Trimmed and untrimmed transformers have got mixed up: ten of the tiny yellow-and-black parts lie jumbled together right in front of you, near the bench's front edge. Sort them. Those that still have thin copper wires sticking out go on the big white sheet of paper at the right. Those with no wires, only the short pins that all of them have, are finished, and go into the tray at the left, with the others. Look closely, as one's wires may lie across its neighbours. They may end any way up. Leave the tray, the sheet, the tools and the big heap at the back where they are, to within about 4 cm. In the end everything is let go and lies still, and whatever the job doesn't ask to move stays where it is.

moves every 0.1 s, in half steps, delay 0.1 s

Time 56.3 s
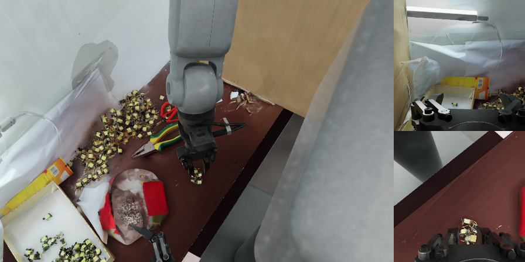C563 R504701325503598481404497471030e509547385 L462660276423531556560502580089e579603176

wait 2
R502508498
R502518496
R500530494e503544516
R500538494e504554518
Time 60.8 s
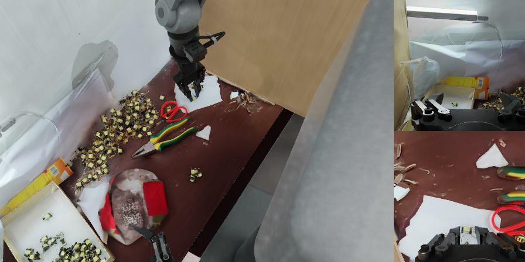C563 R500709388510599489420501440026e526549401 L462660276423531556560502580089e579603176

hold
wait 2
R499476492500502502500
R497452484500504502500
R497440444499526510500
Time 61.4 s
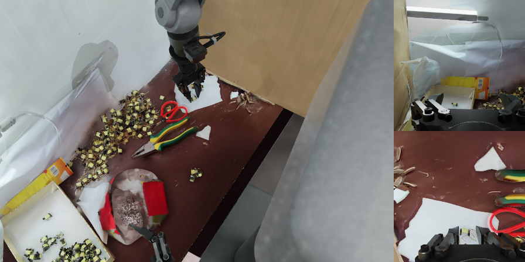C563 R500707387510599488420501440028e527547401 L462660276423531556560502580089e579603176

R497440409499546518500
R509456368495554516500
R508472354495558512500
R509488340494558503500
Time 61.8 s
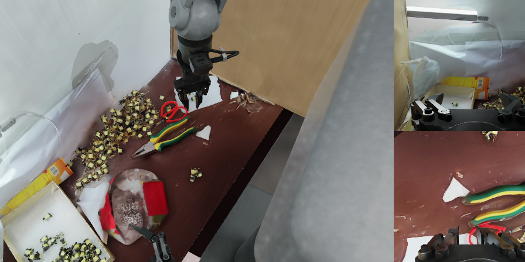C563 R499698369495599489405492471028e533542403 L462660276423531556560502580089e579603176

R509498338490558499500
R507506346488554495500
R510512354485552489500e444568477
R505514386487538491500e441546467
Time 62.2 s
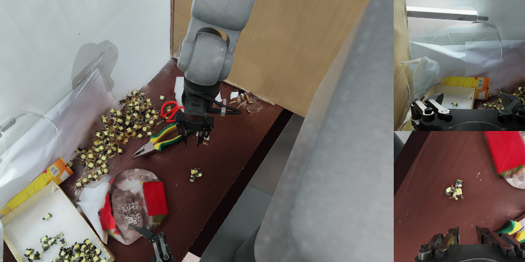C563 R499697340491599487401493515028e530553404 L462660276423531556560502580089e579603176

R505516420493524493500
R503510460496514496500
R503504484e489502491
Re491490491
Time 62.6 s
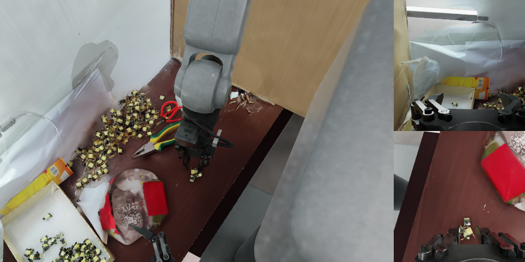C563 R500699326493598483405498532028e523560401 L462660276423531556560502580089e579603176

R498500504
R498500504
R498500502
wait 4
R498510498500500500494
R498518496500500500494
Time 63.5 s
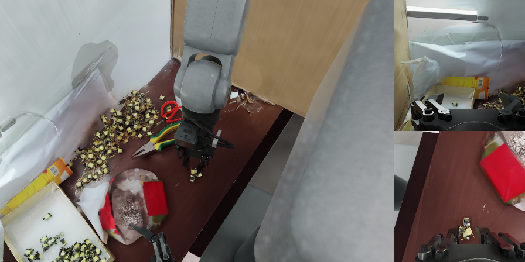C563 R500700326492598484405498532027e521559399 L462660276423531556560502580089e579603176

R500532494e463498467
R503538492e451496456
R502536498
R500532496
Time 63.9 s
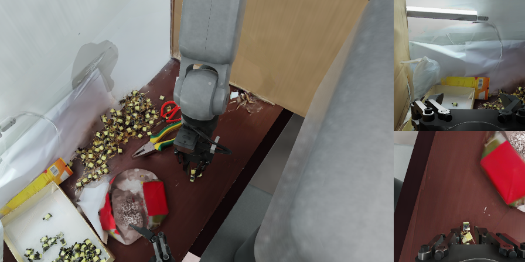C563 R499705325492598483405498532023e515560394 L462660276423531556560502580089e579603176

R502524494e476504476
R502516496e478496476
R502506500500498500484
R500502500500498500484
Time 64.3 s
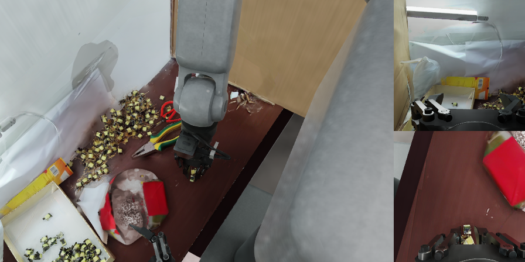C563 R499709324492598483405498532020e511561391 L462660276423531556560502580089e579603176

R502500500500498500489
hold
hold
hold
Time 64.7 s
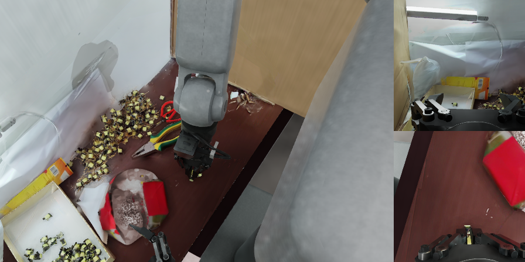C563 R499710324492598483405498531008e511561390 L462660276423531556560502580089e579603176

R502490500
R502480500
R494460498
R490446495e501444490
R465442485e492442477
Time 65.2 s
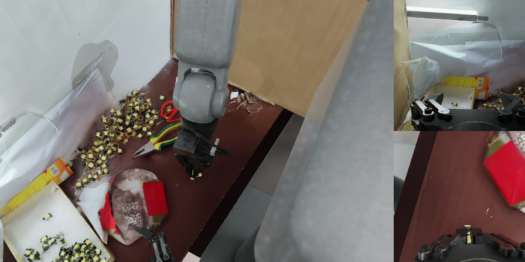C563 R499704324493598483405499531008e512556390 L462660276423531556560502580089e579603176

R450448478
R432464468
R427476466
R452488478
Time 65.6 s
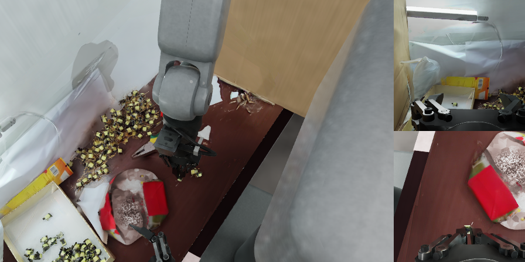C563 R490696319493598483405499531008e510548386 L462660276423531556560502580089e579603176

R481496492
R500500500
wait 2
R477492490494502503500
R454486478487502507500
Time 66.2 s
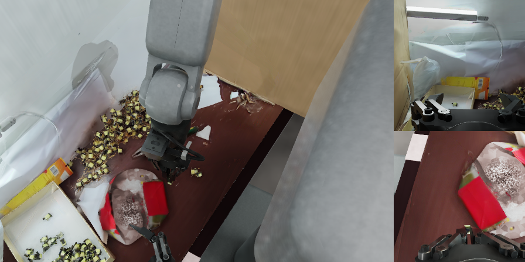C563 R485695317492598482405498531008e508548384 L462660276423531556560502580089e579603176

R419476465479504510500
R399472458475506512500
R383476454473512514500
R380480450471514514500
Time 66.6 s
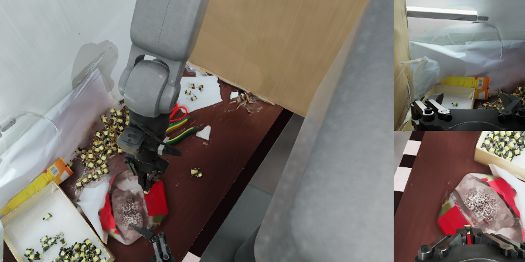C563 R469690309485593468406496534008e509550386 L462660276423531556560502580089e579603176

R380488446471518514500e499568516
R380492446471522514500e497580512
R386508442469530513500
R386520442469536513500
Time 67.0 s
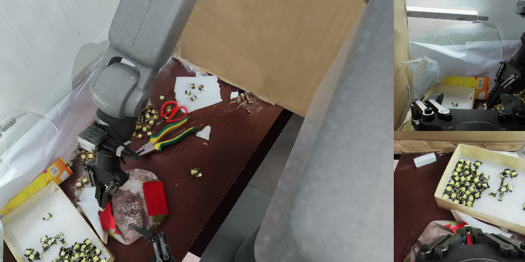C563 R445687298470583453412495547008e509563387 L462660276423531556560502580089e579603176

R414546445473536512500
R432562448475536512500
R463570459481526506500e508618477
R479568468488518503500e510602477
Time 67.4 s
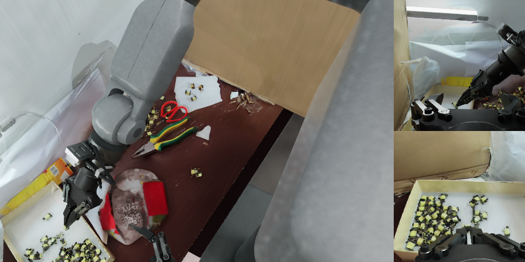C563 R427695289450570449427497568008e507582384 L462660276423531556560502580089e579603176

R486552479494510501500
R491542483
R495520490500500500515
R498508496500500500515e504514498
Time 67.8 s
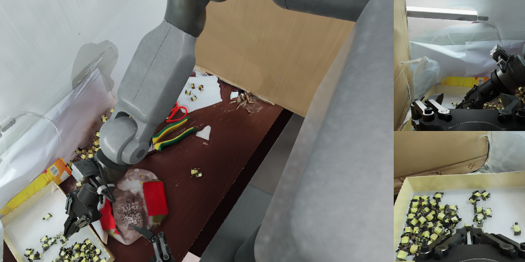C563 R424704285446567449431499572010e508594380 L462660276423531556560502580089e579603176

R500502500500500500512e506510502
hold
hold
hold
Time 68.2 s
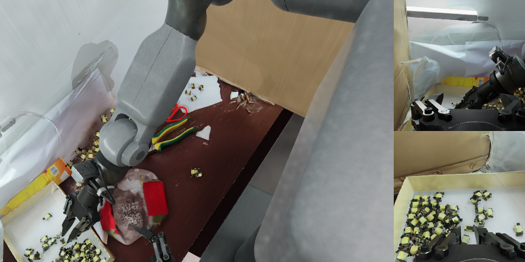C563 R424704284446567449431499572022e508595380 L462660276423531556560502580089e579603176

hold
R507480507
R515460513
R530432529509506493511
R545420542519510486511
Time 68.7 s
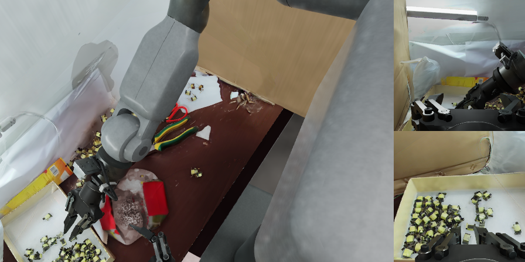C563 R427701287447569451432499573024e509592383 L462660276423531556560502580089e579603176

R566412546526512480508
R584420555530516474500e509422531
R598442554528516472500e506430521
R602458555526516472500
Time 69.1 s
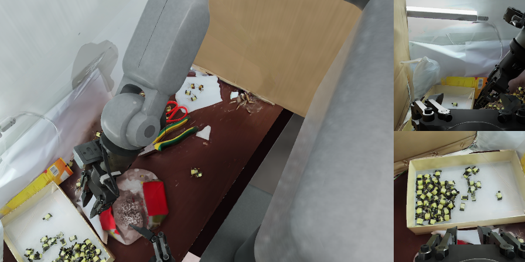C563 R442688298457586472440496580033e511577390 L462660276423531556560502580089e579603176

R610484559522516472500
R608494555518516475500e498436500
R611512559514516477500e498436498
R609516563514512479500
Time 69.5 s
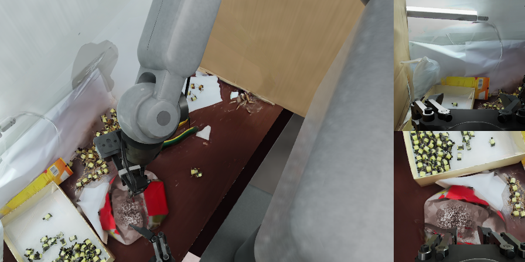C563 R464685310473596490451495587033e512567392 L462660276423531556560502580089e579603176

R613528562512514477496
R611534559508516479500e515482513
R604540553506514480500e511486511
R594540552505512482500
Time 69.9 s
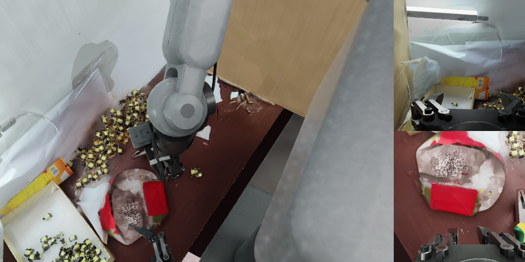C563 R486691321487599498459496591030e514563394 L462660276423531556560502580089e579603176

R567540536503510486500
R550540524501508488500
R523524512500504494500e493500493
R508508505e491490491
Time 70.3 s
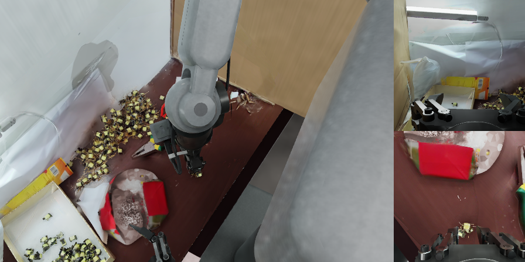C563 R498699327496600501465498594030e516564396 L462660276423531556560502580089e579603176

hold
hold
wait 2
R502508502500508500500
R502516502500516500500
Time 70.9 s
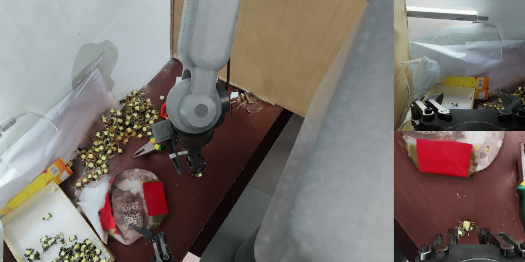C563 R499699328496600501466498594030e515564395 L462660276423531556560502580089e579603176

R504530502500512500500
R502538500
R504538500
R504532498
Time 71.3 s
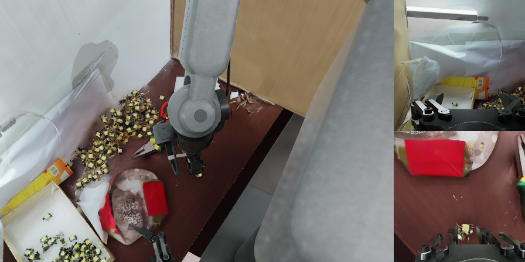C563 R498705328496600501472498596030e515568394 L462660276423531556560502580089e579603176

R502522498
R502516498
R502508498500500498478
R502504498500500498478
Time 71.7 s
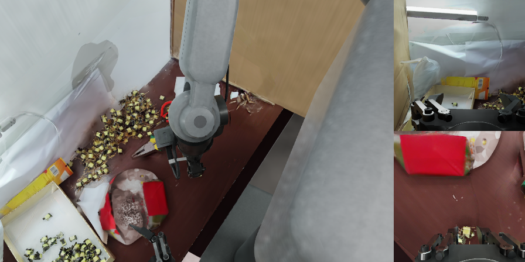C563 R499708328496600501472498596026e514571393 L462660276423531556560502580089e579603176

R500502498500500500485
R500502498500500500493
R502500498500500500493
R502500498500500500493
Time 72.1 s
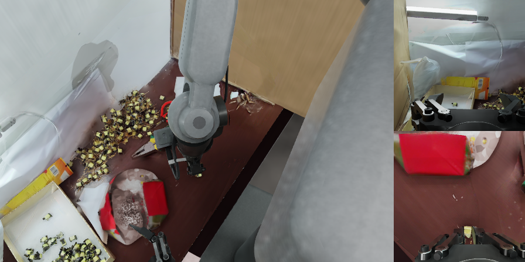C563 R499709328497600502472498596015e514571393 L462660276423531556560502580089e579603176

R500490498
R502480498
R498460506
R497444514
R493442536
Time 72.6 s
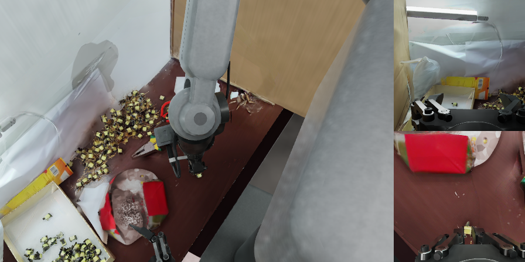C563 R500704328497600501472498596015e515567395 L462660276423531556560502580089e579603176

R493446556
R496462574
R497474580e548438528
R500486554e525454512
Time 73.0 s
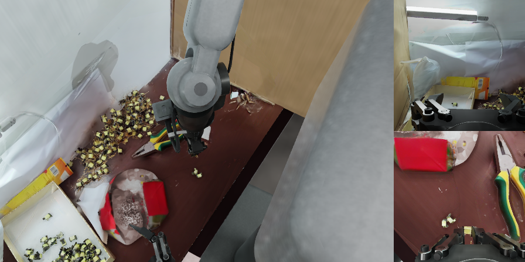C563 R499695338497600501471499596015e523558400 L462660276423531556560502580089e579603176

R496492528
R498498504
hold
hold
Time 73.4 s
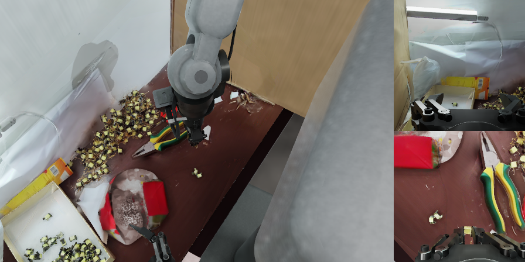C563 R499694343497600501472498596015e525553402 L462660276423531556560502580089e579603176

R503498516500486498490
R504496530500472498490
R504496554502458498490e503446488
R505498567502448496490e494432477
R503498583506442497490
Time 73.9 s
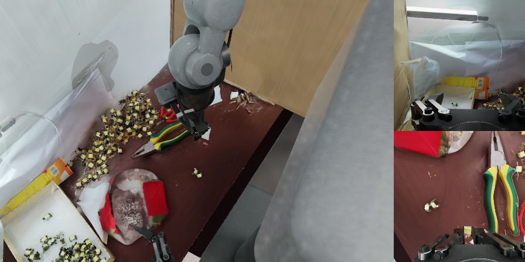C563 R501694348498600499449500586015e526548401 L462660276423531556560502580089e579603176

R503500585506440499490
R507504583506440497490e477442458
R507506583504440496490e464442445
R507506589506436497490
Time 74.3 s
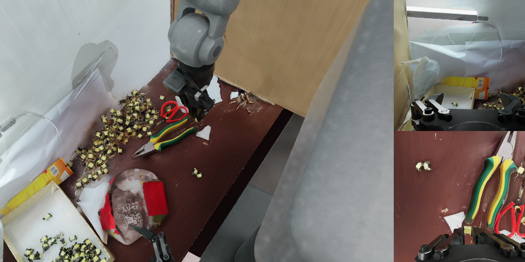C563 R502695361500600500420500560015e525539397 L462660276423531556560502580089e579603176

R509508589504438496490
R511512583502440496490
R511516585502440496490
R512526573502444496490
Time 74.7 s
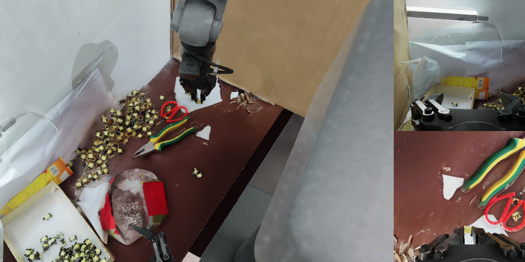C563 R504697379501600501401501511015e521533390 L462660276423531556560502580089e579603176

R511532563502450496490e493526507
R511538541500460496490e499536518
R508540529500472498490
R507540515500486498490
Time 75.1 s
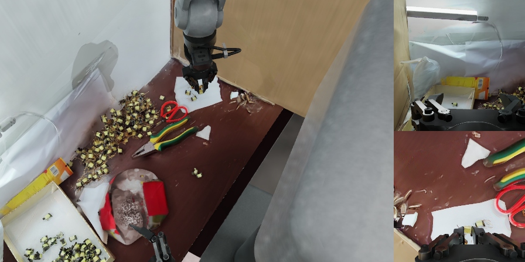C563 R505703390503600503403503477015e519537391 L462660276423531556560502580089e579603176

R505536508
R502522502500500500515e509524517
R500508498500500500515e513510515
R498502496498502500513
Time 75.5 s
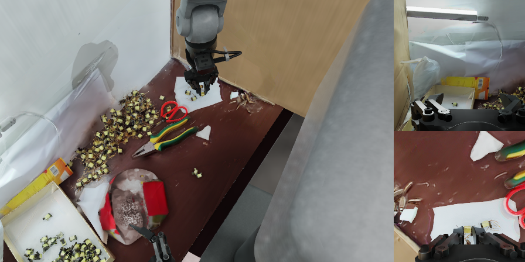C563 R506709391503600504404504474020e518542392 L462660276423531556560502580089e579603176

hold
hold
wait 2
R499480494
R497460490
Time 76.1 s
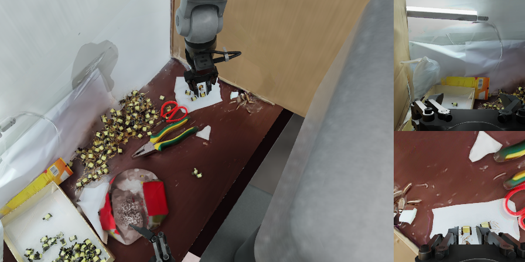C563 R506708391504600503404504474029e519542393 L462660276423531556560502580089e579603176

R493446463498480498507
R493442441497462494507
R489450409495450492505e481460460
R485462390497446492500e477474460
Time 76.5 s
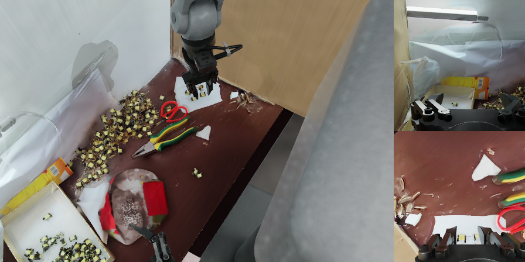C563 R506699382507600502410507458034e518534388 L462660276423531556560502580089e579603176

R484480372492450495500
R485492370492454497500
R489504371490462499496e470526479
R489512369490466503500e476542496
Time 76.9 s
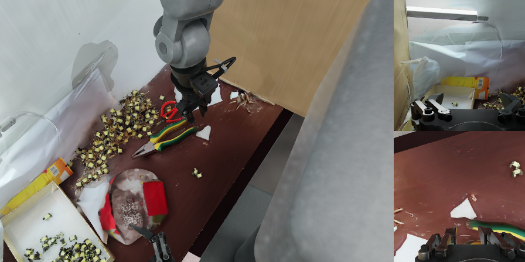C563 R502695359509600500429507430035e512533380 L462660276423531556560502580089e579603176

R492518377486476505500
R497520387486480505500
R497520419490484505500e489550511
R501520440492488503500e500554528
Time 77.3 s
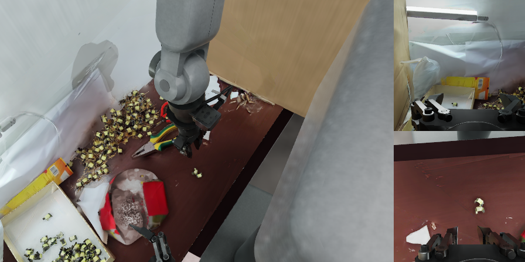C563 R499699337505600494442498419032e507540379 L462660276423531556560502580089e579603176

R503512468494496500500
R501504488
hold
hold
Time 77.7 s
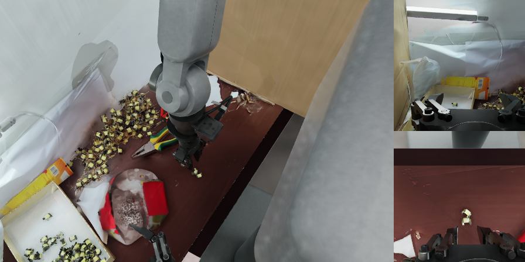C563 R500701332505599491445495417032e507546382 L462660276423531556560502580089e579603176

hold
R502510498
R502518498
R504530496e508546527
R504538498e509558531
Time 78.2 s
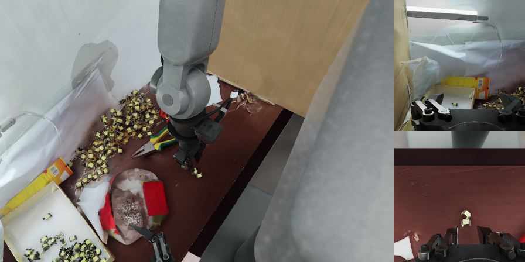C563 R500703331505599491445496416032e507549382 L462660276423531556560502580089e579603176

R507538493
R504532496
R500522498e509534517
R500514500e514530521
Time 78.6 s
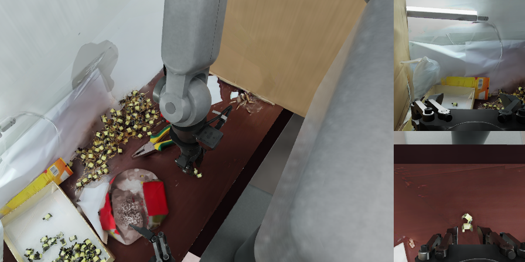C563 R500709331505599491445495417032e507557385 L462660276423531556560502580089e579603176

R500506496498502502476
R500502498498502502476
R502500500500502500484
R502500500500500500495
